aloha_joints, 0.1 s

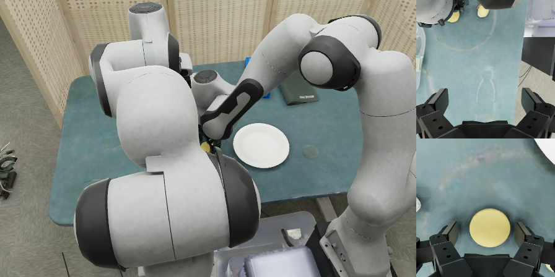R joints 26 32 14 -123 -16 152 67, 422 121 16, -1 0 -100, -87 -50 1, 67. L joints 1 -40 0 -154 0 112 45, 323 253 305, -4 -1 -100, -100 -2 4, 85. Camera -332 233 1033, 61 -10 -79, -16 -99 0
[0.013, -0.697, 0.001, -2.693, -0.009, 1.957, 0.777, 1.00, 0.448, 0.559, 0.253, -2.140, -0.272, 2.661, 1.170, 0.78]

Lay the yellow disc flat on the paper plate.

[0.013, -0.697, 0.001, -2.693, -0.009, 1.957, 0.777, 1.00, 0.449, 0.559, 0.253, -2.140, -0.273, 2.661, 1.171, 0.31]
